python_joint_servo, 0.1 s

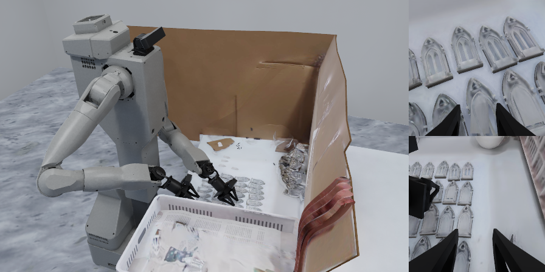R joints 22 -59 22 126 -61 -8 -35, 439 -262 125, 86 12 -50, 8 -99 -9, 36. L joints 8 -2 -39 -84 20 39 -34, 586 -121 27, 76 -12 -64, -23 -97 -9, 36. Camera 887 -1392 1306, -28 78 -56, 94 34 0
right.servo_j([0.380, -1.031, 0.379, 2.199, -1.056, -0.137, -0.614])
right.gripper.move(0.036)
left.servo_j([0.137, -0.029, -0.677, -1.469, 0.344, 0.676, -0.586])
left.gripper.move(0.036)

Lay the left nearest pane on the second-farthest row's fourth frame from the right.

right.gripper.move(0.037)
left.servo_j([0.138, -0.029, -0.681, -1.474, 0.342, 0.674, -0.586])
left.gripper.move(0.037)
